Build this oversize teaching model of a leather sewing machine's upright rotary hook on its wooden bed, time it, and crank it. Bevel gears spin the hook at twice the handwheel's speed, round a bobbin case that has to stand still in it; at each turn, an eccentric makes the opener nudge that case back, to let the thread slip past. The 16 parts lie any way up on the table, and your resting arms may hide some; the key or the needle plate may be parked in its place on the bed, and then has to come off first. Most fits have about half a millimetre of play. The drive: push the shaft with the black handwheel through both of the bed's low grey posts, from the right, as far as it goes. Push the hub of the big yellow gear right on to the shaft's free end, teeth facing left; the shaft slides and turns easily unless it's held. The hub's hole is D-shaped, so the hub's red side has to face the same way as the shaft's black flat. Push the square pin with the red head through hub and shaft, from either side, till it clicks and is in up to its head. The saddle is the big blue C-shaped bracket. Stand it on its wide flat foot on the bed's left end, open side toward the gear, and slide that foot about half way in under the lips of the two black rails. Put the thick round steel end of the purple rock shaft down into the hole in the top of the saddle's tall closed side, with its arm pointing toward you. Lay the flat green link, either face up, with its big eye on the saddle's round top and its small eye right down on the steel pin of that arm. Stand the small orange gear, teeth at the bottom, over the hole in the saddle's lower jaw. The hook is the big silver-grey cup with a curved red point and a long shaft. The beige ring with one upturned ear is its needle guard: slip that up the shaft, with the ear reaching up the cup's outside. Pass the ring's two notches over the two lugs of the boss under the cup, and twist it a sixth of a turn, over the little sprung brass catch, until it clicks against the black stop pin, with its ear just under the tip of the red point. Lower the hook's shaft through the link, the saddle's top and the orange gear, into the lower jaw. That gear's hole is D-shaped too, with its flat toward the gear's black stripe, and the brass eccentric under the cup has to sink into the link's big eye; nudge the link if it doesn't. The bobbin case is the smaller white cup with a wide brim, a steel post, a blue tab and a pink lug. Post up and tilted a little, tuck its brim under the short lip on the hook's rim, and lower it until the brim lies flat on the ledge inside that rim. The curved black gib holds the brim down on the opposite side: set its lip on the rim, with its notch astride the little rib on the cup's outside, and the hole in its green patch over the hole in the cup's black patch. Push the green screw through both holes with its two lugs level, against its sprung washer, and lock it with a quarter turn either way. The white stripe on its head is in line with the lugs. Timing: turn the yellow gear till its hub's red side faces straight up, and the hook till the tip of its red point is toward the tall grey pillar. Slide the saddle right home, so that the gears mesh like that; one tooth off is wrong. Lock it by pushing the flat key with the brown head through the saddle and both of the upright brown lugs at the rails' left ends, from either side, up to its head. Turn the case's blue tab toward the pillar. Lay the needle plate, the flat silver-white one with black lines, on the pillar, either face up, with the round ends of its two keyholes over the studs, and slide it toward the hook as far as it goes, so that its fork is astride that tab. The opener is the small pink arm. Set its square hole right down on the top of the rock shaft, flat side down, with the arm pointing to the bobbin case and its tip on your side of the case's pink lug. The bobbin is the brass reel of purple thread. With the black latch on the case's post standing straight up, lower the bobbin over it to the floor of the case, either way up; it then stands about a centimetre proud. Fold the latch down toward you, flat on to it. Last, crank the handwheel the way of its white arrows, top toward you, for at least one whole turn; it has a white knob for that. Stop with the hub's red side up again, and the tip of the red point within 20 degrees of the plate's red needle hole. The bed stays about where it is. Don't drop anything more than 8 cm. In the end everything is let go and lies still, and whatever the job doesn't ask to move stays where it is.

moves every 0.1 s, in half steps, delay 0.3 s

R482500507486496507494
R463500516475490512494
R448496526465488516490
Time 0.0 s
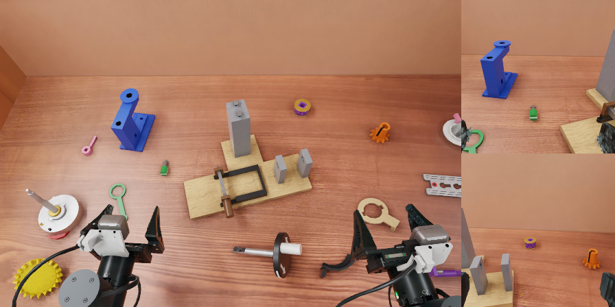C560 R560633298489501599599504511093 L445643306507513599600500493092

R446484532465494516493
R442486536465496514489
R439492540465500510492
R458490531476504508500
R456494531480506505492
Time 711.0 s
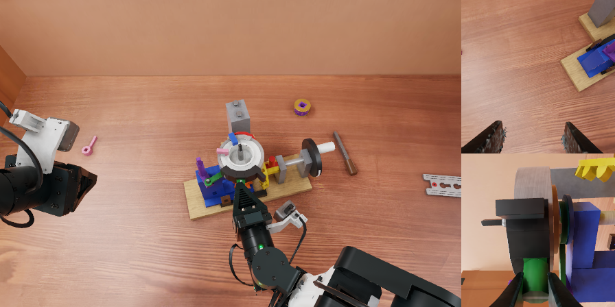C560 R498645317474498597494600500017 L433612309518582555596499471042

hold
R504496500500500500490
R504494500500502502490
R504494500
R504496500
R504496500
R504494500
R504496500
R504496500
R502498500
R500500500500500498490
R500500500500500498516
R500500500500500498516
R500500500500500498513
R496500496
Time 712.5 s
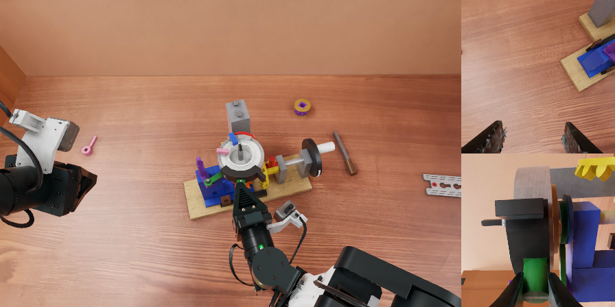C560 R498645317474498597493600500018 L433612309518582555596499471042

R494500494
R494500494
R494500496
R494500496
R494500494
R494498494
R494500496
R494498494
R494498494
R494498496
R494498496
R494498494
R494498494
R494498494
R494498494
R494498496
R494498496
R496498496
R496496496
R496496496
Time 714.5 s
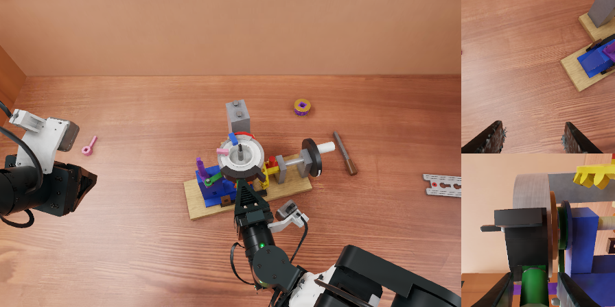C560 R499646318476499597494600500031 L433612309518582555596499471042

R496496496
R496496498
R496496498
R496496496
R494496496
R496496496
R496496498
R494496496500498500495
R490496495500498500495
R488496495500506500490
R486492497500512502490
R482492497502516502490
R482496499500518502491
R480498499500520502492
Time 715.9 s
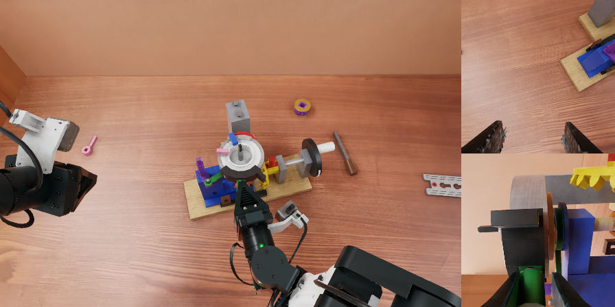C560 R499646317479499598494600500019 L433612309518582555596499471042

R480498499500520502495
R484498499500514502495
R488498499500506500505
R488498499
R488498499
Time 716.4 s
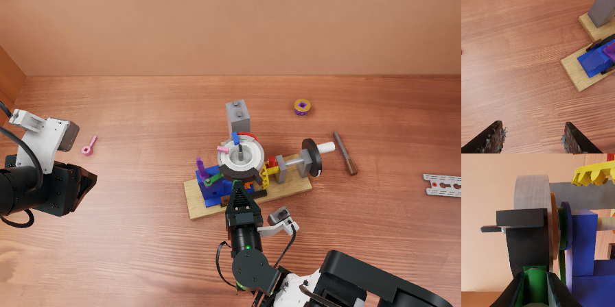C560 R497646317491499600494600500016 L433612309518582555596499471042

R488498499
R488498499
R488498499
R490498499
R490498499
R492498499
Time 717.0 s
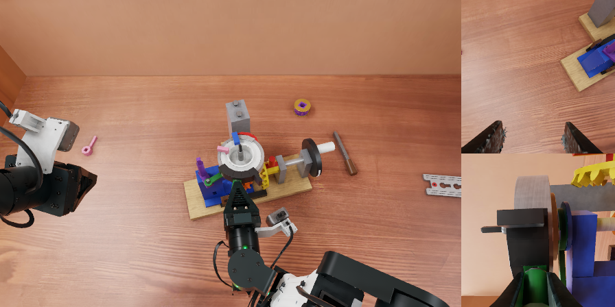C560 R497646317492499600494600500016 L433612309518582555596499471042

R492498499
R490498499
R490498499
R492498499
R492498499
R492498499
R492498499
R492498499
R492498499
R492498499
R494498498
R494498498
R496498498
R496498498
R496498498
R496498498500500500517
R498498500500500500517
R501498490500500502509
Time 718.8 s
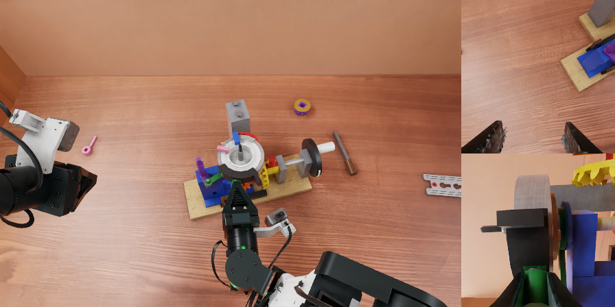C560 R496646318493499600494600500016 L433612309518582555596499471042

R507498482
R510498467
R517498461
R524498468500506502500
R526492474502508504500
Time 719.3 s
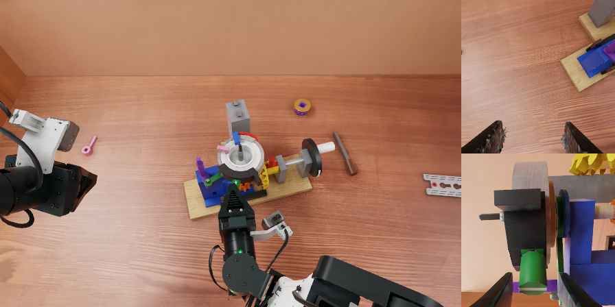C560 R493646314489500599495600500032 L433612309518582555596499471042

R528486476502508506500
R528488476502508504500
R527486480502508504500
R527482482502508506500
R527482482502508504500
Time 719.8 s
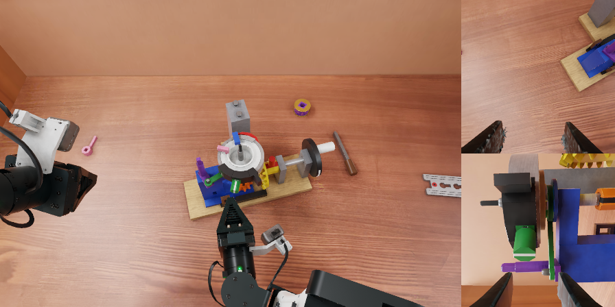C560 R493648308489501599497600499032 L433612309518582555596499471042

R527482482502506506500
R525480486502506506500
R526482492502506506500
R524480496502506506500
R524482498502506506500
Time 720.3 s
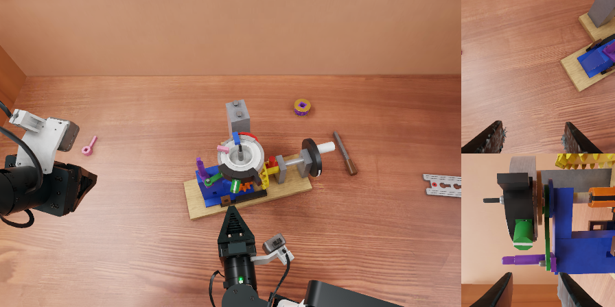C560 R494648304489501599497600499032 L433612309518582555596499471042

R522482499502506506500
R522482499502506504500
R522482499502506504500
R520482501502504506500
R520482501502504506500
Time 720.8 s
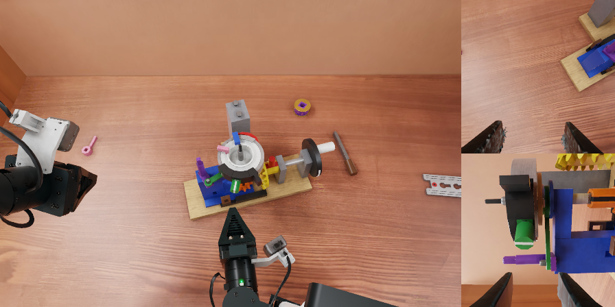C560 R494648304490500600496600499032 L433612309518582555596499471042

R520482501502504506500
R520482501502504506500
R520482501502504504500
R520482501502504506500
R516484501502504504500
R516490501
R516490501
R516490501
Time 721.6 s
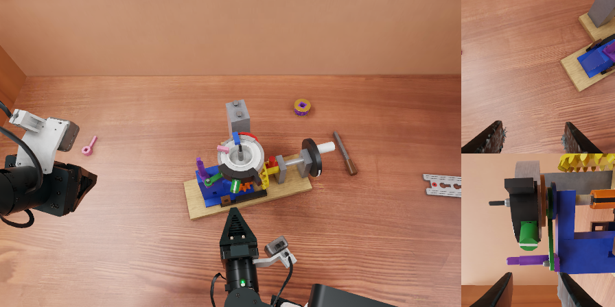C560 R495647303490500600495600500032 L433612309518582555596499471042

R516490501
R516490501
R514490501
R514490501
R514490501
R514490501
R514490501
R514490501
R512492501
R510494503
R506498502
R504498502
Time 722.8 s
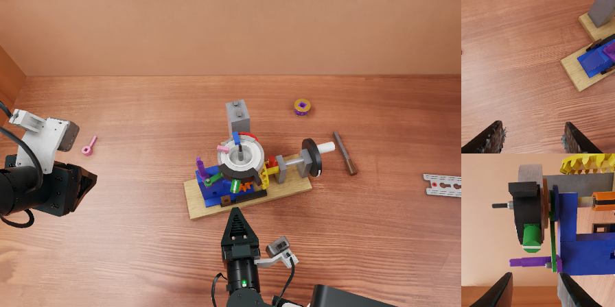C560 R496646303491499600494600500032 L433612309518582555596499471042

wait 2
L514526505497504492494
L527552512495510482494
L537568514490514475500
L543574515490514469493
L547576519490516467493
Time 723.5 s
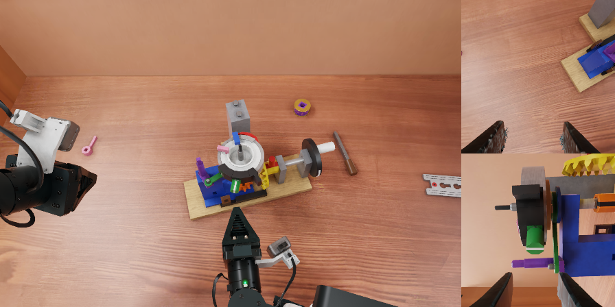C560 R496646303491499600494600500032 L434615310519581555595497470037

L547574515490516469500
L551574515490516467493
L555574514490516465493
L553570513488516465500
L555572510486514465494
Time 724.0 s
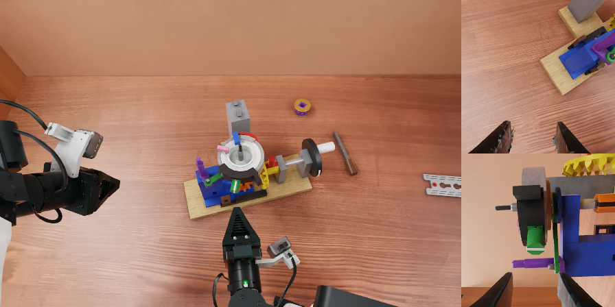C560 R496646303491499600494600500032 L440630313537580548591480464027

L555572512487514463494
L553570509488512465500
L553572509486512463493
L555570508486512463493
L555568506486510463500
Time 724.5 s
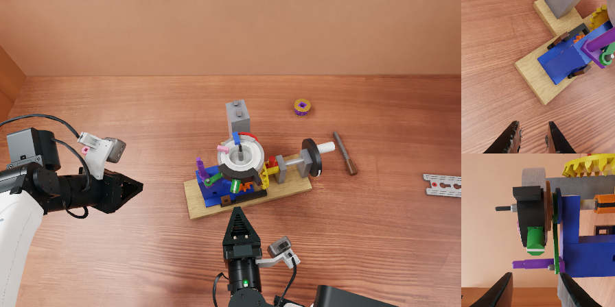C560 R496646303491499600494600500032 L447645317555574539582461459019

L554568504484510463495
L555566506483508461495
L550562505484508463500
L542542495486506471500
L538532495488506475494
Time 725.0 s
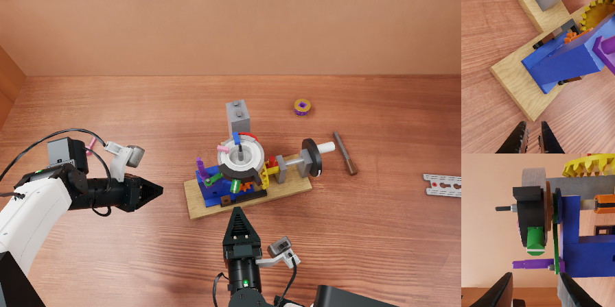C560 R496646303491499600494600500032 L455660322570564531571443458006

L534528498490504477494
L532532498489504479500
L530528494489504481500
L528522494491504483500
L526518494493504484500
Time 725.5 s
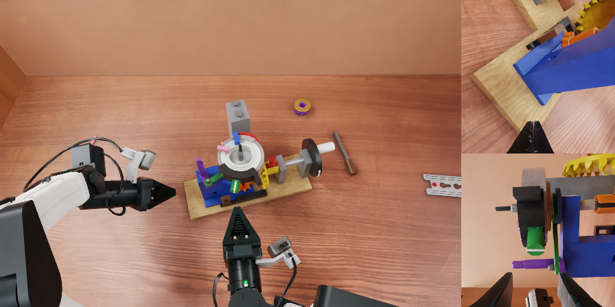C560 R496646303492499600494600500032 L459669323578556526562433460000

L524518494493504484500
L522518493493504484500
L522518495493502486500
L520512497493502488500
L520508493493502488500
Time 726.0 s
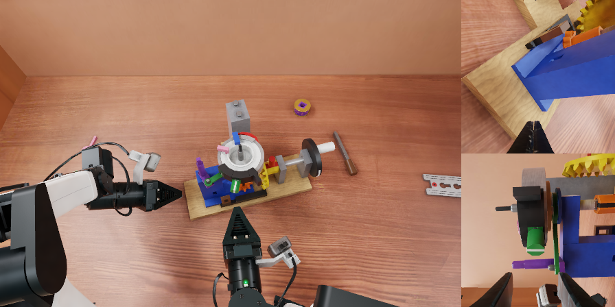C560 R496646303492499600494600500032 L462673324582552523557428461000

L515506491493502490500
L513504491495502492500
L513504491495502492500
L513504491496502494500
L513504491496502494500
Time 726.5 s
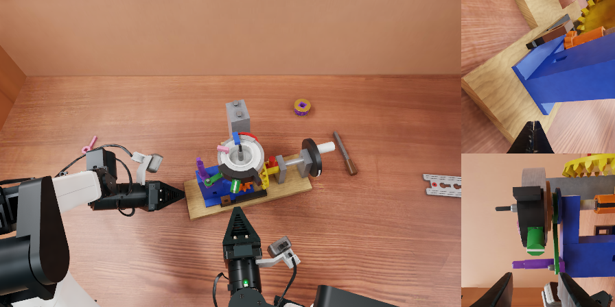C560 R496646303492499600494600500032 L463674324583550523555426462000

L513504491496502494500
L513504491496502494500
L511504491496502494500
L509504491496502494500
L509504491496502494500
L507504491496502494500
L507504491496502494500
L507504491
L508502493
L508502493
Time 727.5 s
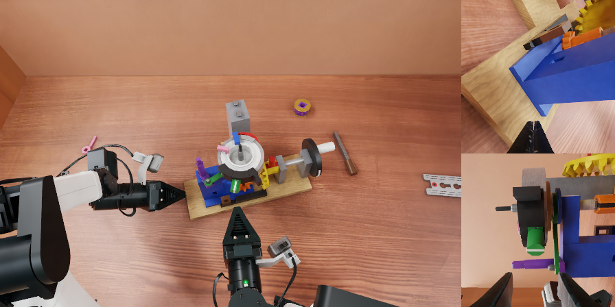C560 R496646303492499600494600500032 L463674324584549522554425462000

L508502493
L508502493
L508502493
L508502493
L506502494
L504502496
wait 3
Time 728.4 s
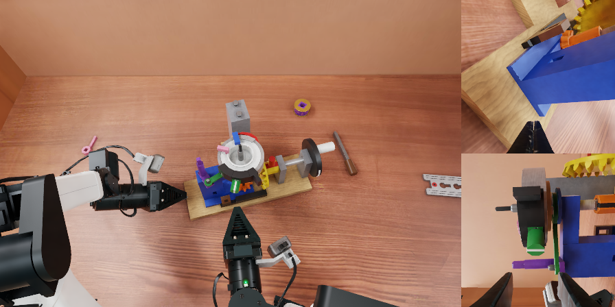C560 R496646303492499600494600500032 L464674324585548522553424462000

hold
L510504499
L518508503500500502500
L516508501
L514508501
L510508503
L512508505498498502500
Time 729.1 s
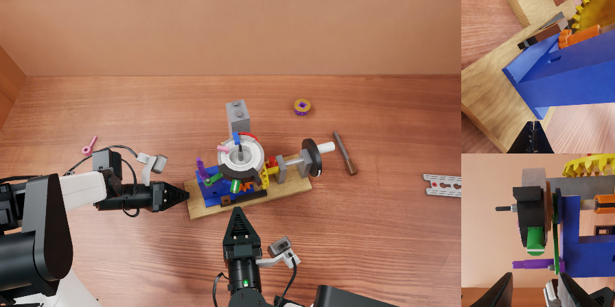C560 R496646303492499600494600500032 L467675324585548521552424460000

L512510503
L512510503496496504500
L512512503494496504500
L508512503494496504500
L500510504496496504500
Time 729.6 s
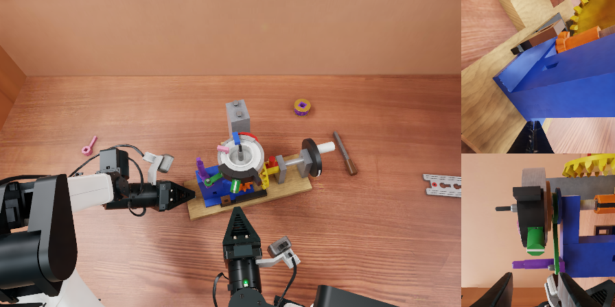C560 R496646303492499600494600500032 L470675325586547521552425459000

L496510502496496504500
L494510500496496504500
L494508502496496504500
L494508502496496504500
L494508502498496506500
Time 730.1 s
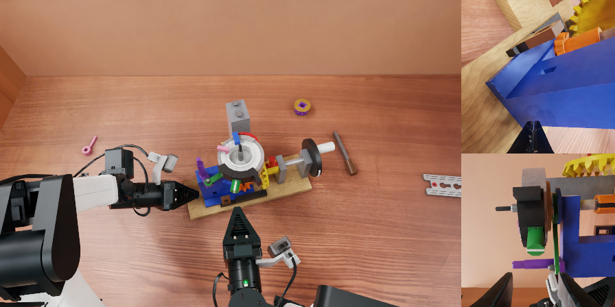C560 R496646303492499600494600500032 L471676325586547520551424460000

L494508502498496506500
L494508502498496506500
L496506502
L496506502
L496506502
L494504504
L494504504
L494504504
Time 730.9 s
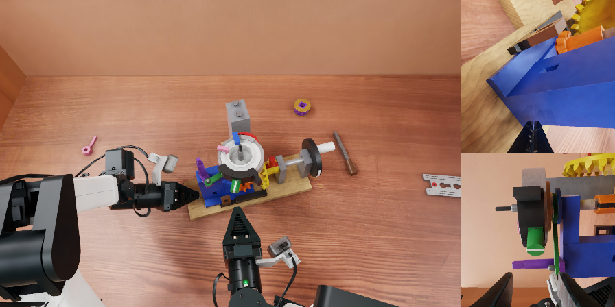C560 R496646303492499600494600500032 L471676324585548520552424461000

L494504504
L494504504
L494504504
L494502504
L496500502
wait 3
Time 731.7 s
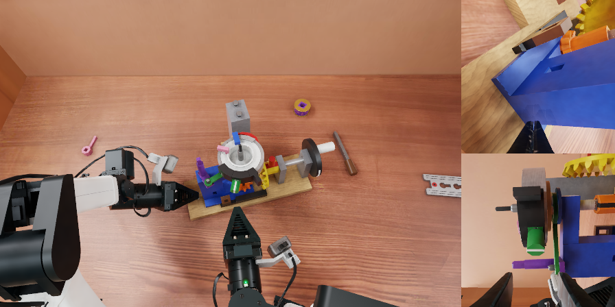C560 R496646303492499600494600500032 L471677325584549521554425462000

hold
L504496502502500498500
L508494501
L512492501502502496500
L514490499
L516488501502504494500
L516486501502504494500
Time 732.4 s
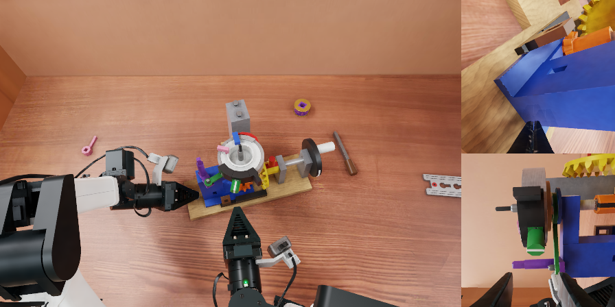C560 R496646303492499600494600500032 L471677325584550521554425462000

L518484501502504494500
L518484501503504492500
L518484503503504492500
L522482503503504492500
L526482502501504492500
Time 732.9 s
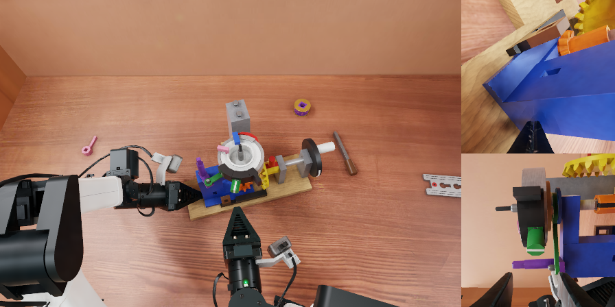C560 R496646303492499600494600500032 L473677325585549520553425462000

L528482502502506494500
L528484500502506494500
L528484502502506494500
L528484502502504494500
L528486500502504494500
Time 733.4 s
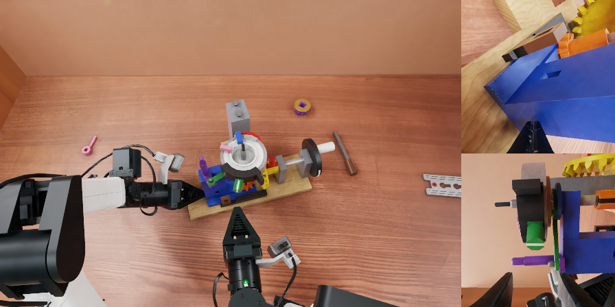C560 R496646303492499600494600500032 L475677326585549521553424461000

L526486500502504494500
L526486498500504496500
L522488499500504496500
L518488497
L514488497502504496500
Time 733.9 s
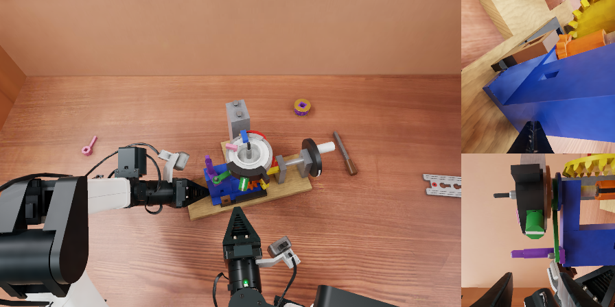C560 R496646303492499600494600500032 L478677327585548521552424461000

L514488497504504496500
L514488497504506496500
L514488497502506496500
L514486497504506496500
L514486497504506496500
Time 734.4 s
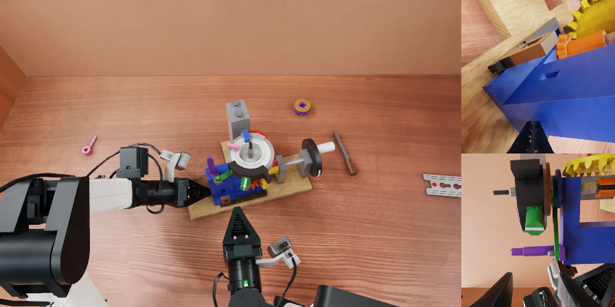C560 R496646303492499600494600500032 L478677327585548521552424462000

L514488497504506496500
L514486497504506496500
L514488497504506496500
L514488497504506496500
L514486497504506496500
L514488497504506496500
L514486497504506496500
L514488497504506496500
L514488497504506496500
L514488497504506496500
L516488497502506496500
L514488497504506496500
L514488497504506496500
L514488497502506496500
L514488497502506496500
R518508507499500484500 L498494500502502500500
R537514514498502468500 L480500501500498504500
R549520517497500456500 L460488497
R545520517497496450500 L440474496506498504500
R541522515496494446500 L447468512514498503500
R541522515494492446500 L468464528524500502500
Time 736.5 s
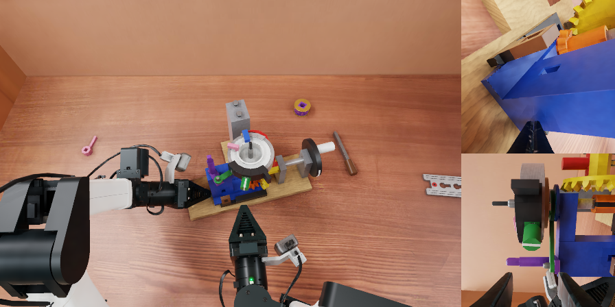C560 R502647305495501600505600500032 L478678323585550517552422466000

R541524515492490444500 L486470529522502503500
R541524515492490446500 L487476523516502501500
R539522515492488446500 L487478523512500501500
R541526515490488447500 L487478523512500499500
R543526517488486447505 L487480523512500499500
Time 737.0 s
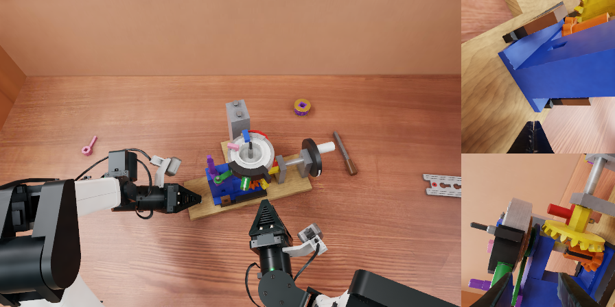C560 R514651309495507600537593495032 L473676322584551518554423466000

R541526517488484447505 L487480523512500499500
R541526515487482449500 L487480521510498499500
R541528515487480449500 L489480521510498499500
R543528517487480449500 L489480521508498499500
R545530517485478449500 L489482519508498499500
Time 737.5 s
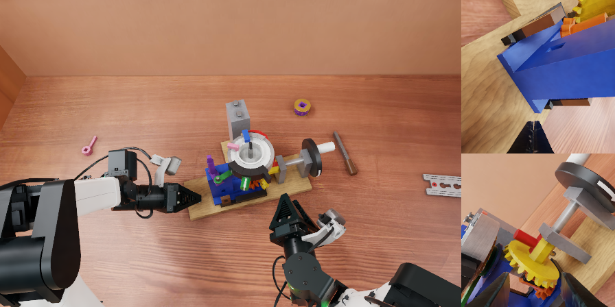C560 R526656314495517598566575490037 L473676323584551519554424464000

R547532517483474449500 L489480521508498499500
R545530517483472451500 L489480519508498499500
R545532519483470453505 L487480521508498499500
R547534519481466453505 L487480521508498499500
R549534521481464455500 L487480521510498499500
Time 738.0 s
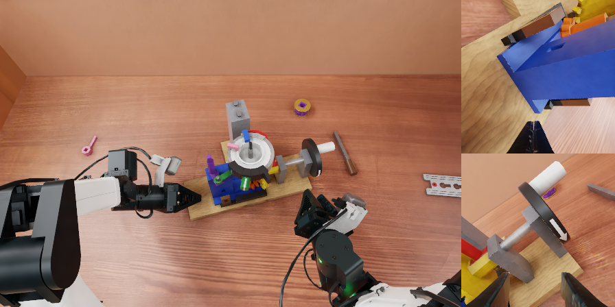C560 R541661318497530595586549488037 L473676323584551519554424464000

R548526525485462459500 L489480521510498499500
R522512525492464470500 L489482519508498499500
R520508531494462474500 L489482519508498499500
R530516532492464476500 L489482519508498499500
R538520534492466476500 L489482519508498499500
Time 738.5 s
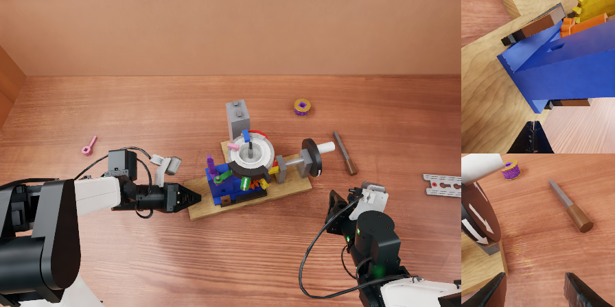C560 R557669321496545589597523493041 L473676323584551519554424464000

R528520530495466480500 L489482519508498499500
R520516527497468484500 L489482519508498499500
R514512523497472488500 L489482519508498499500
R509510521499476490500 L491486515508500499500
R507508520500480494500 L496490506
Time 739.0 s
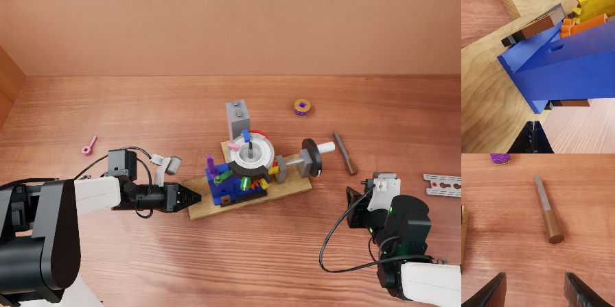C560 R567673325490551586599510506041 L472676323584550519554424464000

R507510518500484496500 L498494502
R507508518500486496500 L498496502
R507508518500488496500 L498494502
R507508518500490498500 L498494502
R507508516498490498500 L498494502
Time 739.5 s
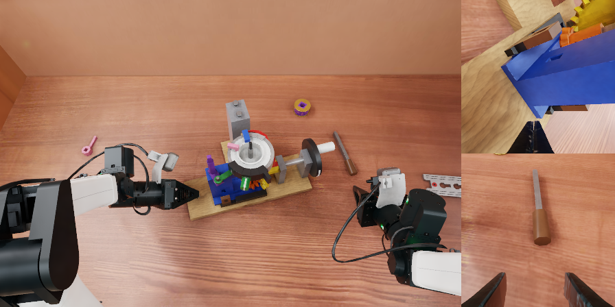C560 R570675327485552584599505514041 L471675325584550521554425462000

R503508514498492500500 L498494504
R499504514500492500500 L498494504
R497504512 L498494504
R497502512 L500494502
R499502512 L498494504
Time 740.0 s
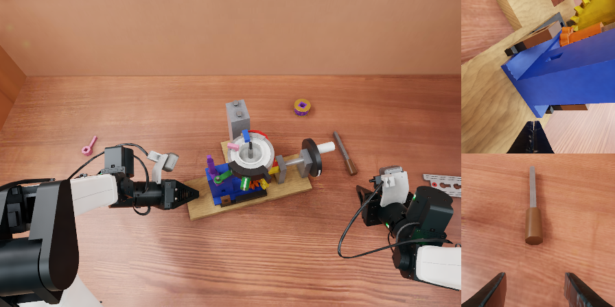C560 R572676327484553583598502518041 L471674325584550520554425462000

R499502512 L498496502
R499502512 L498496502
R497502512
R499502512
R499504510
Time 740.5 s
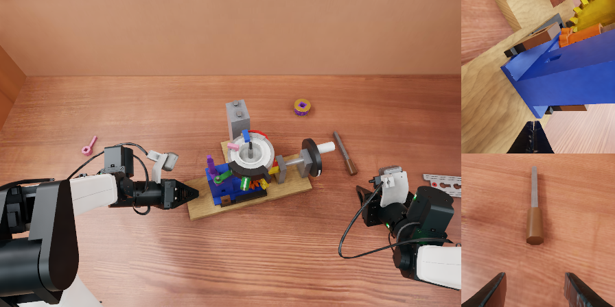C560 R572676327483553583598502519041 L471674325584550521554425462000

R499506508
R498506506
R498502506
R498502506
R498502506
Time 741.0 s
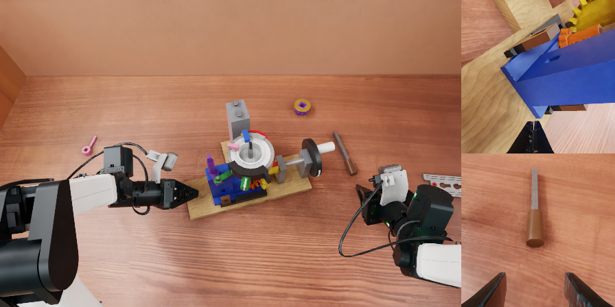C560 R572676328482553583598502519041 L471674325584550521554425461000

R498502506
R498502506
R498502506
R498502506
R498502504
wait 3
R491518521500500498500
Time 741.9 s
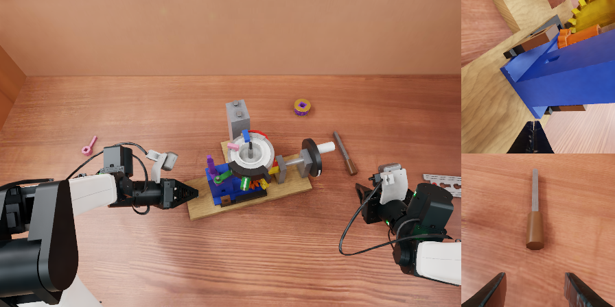C560 R572676329482553583598503520041 L471674325584550521554425461000

R484532537502498498500
R483538543502498496500
R488526527
R494516524
R496510528504502498500
R494514528
R493512522
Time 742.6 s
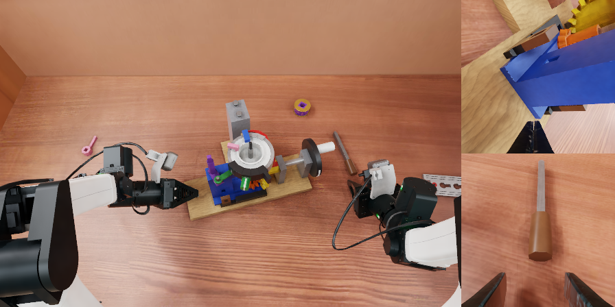C560 R570682335480553582597501523041 L471674325584550521554425461000

R495510518
R495508518
R497508516
R495510514
R495512510
